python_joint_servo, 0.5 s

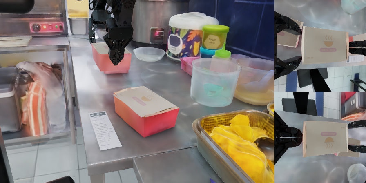R joints 75 -142 -39 -128 -78 25 -10, 271 -64 133, 5 40 -92, 99 -15 -1, 0. L joints -7 50 -33 -126 -21 38 -74, 302 143 127, -5 -40 -91, -99 12 0, 75. Camera -42 -861 399, 41 81 -41, 90 -44 3
right.servo_j([1.311, -2.470, -0.674, -2.227, -1.353, 0.430, -0.175])
right.gripper.move(0.000)
left.servo_j([-0.125, 0.869, -0.584, -2.193, -0.359, 0.658, -1.292])
left.gripper.move(0.075)

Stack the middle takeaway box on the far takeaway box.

right.servo_j([1.320, -2.533, -0.740, -2.198, -1.427, 0.433, -0.198])
left.servo_j([-0.135, 0.893, -0.540, -2.150, -0.306, 0.583, -1.306])
left.gripper.move(0.074)
